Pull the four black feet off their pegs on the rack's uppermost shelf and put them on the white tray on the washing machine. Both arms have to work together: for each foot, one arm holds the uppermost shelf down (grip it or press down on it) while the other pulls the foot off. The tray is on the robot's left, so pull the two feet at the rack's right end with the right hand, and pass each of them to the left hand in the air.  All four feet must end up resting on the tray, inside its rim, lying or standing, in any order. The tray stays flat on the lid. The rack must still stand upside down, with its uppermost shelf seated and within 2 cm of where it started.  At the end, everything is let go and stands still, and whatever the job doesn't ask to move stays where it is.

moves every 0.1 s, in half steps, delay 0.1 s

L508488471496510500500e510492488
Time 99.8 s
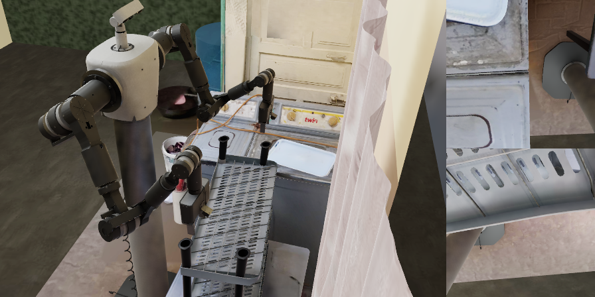C534 R478775533501600501462501408080e424769537 L554806739498600502467501406080e493784760

L527452394483534496500e539468456
L540398306472562489500e572434418
L532344243467584485500e590398387
L506300220467596480500e594364373
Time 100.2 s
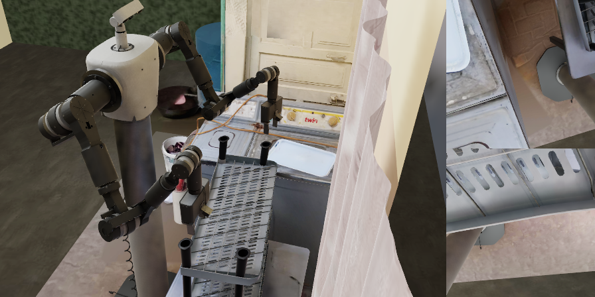C534 R478775533501600501462501408080e424769537 L560788704501599485430490429080e503774750

L497370337482554485500e553412425
L474366352485554482500e542406429
L442336317486576480500e544374413
L434338335488568479500e534370415
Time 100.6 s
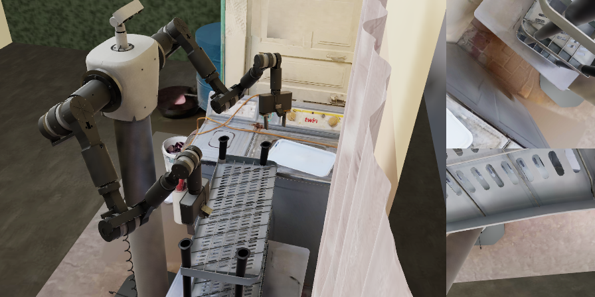C534 R478775533501600501462501408080e424769537 L554756664502596471403495475080e515753732

L452394405494542485500e517414449
L480456465498516494500e505466479
L495490491
hold
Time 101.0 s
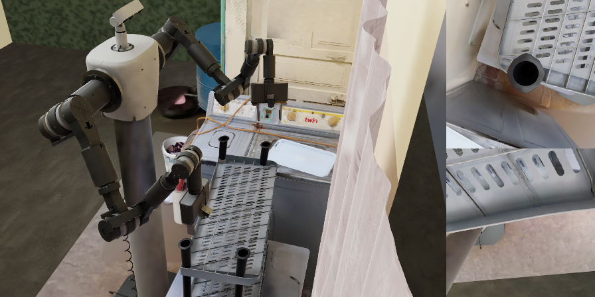C534 R478775533501600501462501408080e425770537 L548742651503595468400501494080e518738723

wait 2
R514508514499492498500e504504509
R548530555502472493500e511514534
R586552611503446486500e516524566
R613566671505428479500e522528592
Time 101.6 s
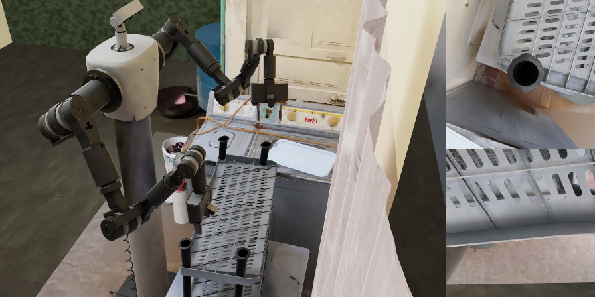C534 R488781543507600501482502402080e426772545 L548742651503595468400501494080e518739723

R621568726507416474500e522528611
R609556763508412471500e520524621
R587536777510416469500e516518618
R559514762511426466500e509512605
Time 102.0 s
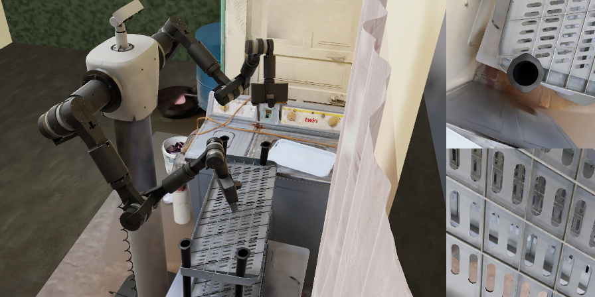C534 R513793594524596516546503411080e430777565 L548742651503595468400501494080e518739723

R534500716509444473500e506506583
R514496634505468485500e504502552
R503496554502488495500e501500521
R498498511
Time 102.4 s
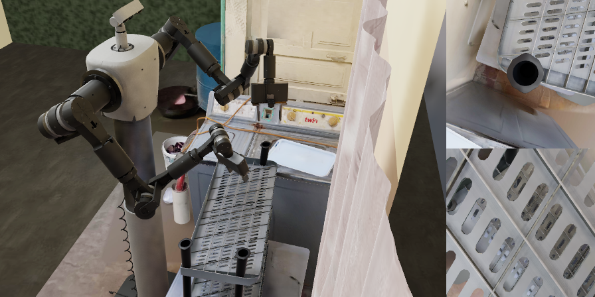C534 R517792625530591528569500427080e431778579 L548742651503595468400501494080e518739723

hold
hold
hold
R499508498500500500460
R499516498501498497460
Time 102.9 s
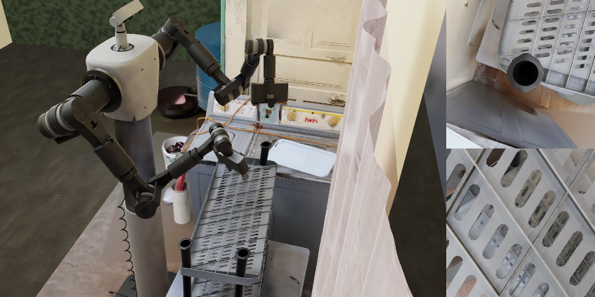C534 R517793625530591528569500427064e431778579 L548742651503595468400501494080e518739723

R497516499502498499460
R497518497500500500460
R499518498500500500472
R497516499498500501491
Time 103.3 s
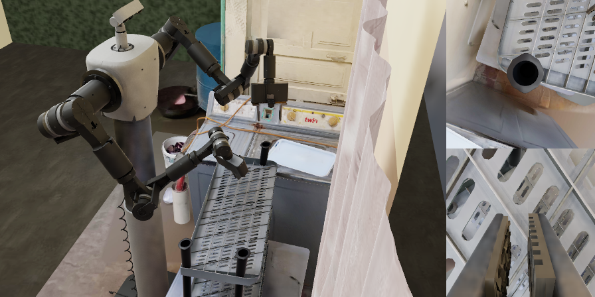C534 R517796625531590530569500428000e429779578 L548742651503595468400501494080e518739723

R497516499
R497518499e493504486
R497516497e494504485
R498514494
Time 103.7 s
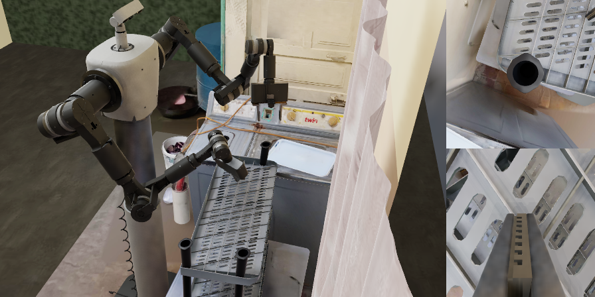C534 R517799624531591529569499428000e427780577 L548742651503595468400501494080e518739723

R499514498
R497514499
R497510499
R500500500
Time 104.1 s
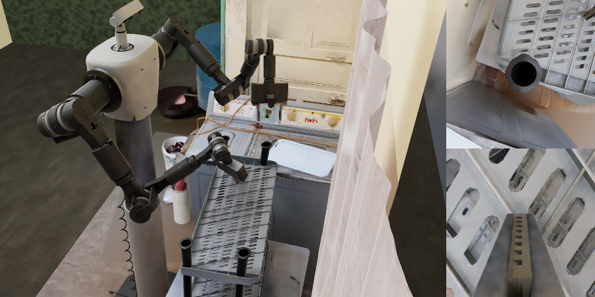C534 R517800624532590529569499428000e427781576 L548742651503595468400501494080e518739723

R500500500
hold
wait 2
L500510500
L500522500
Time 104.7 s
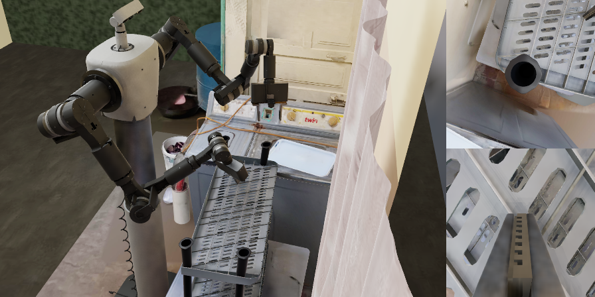C534 R517800624532590529569499428000e427781576 L547743651502595468400500494080e519739724

L500528500e514510533
L497528499e519506540
L504528505
L503528503
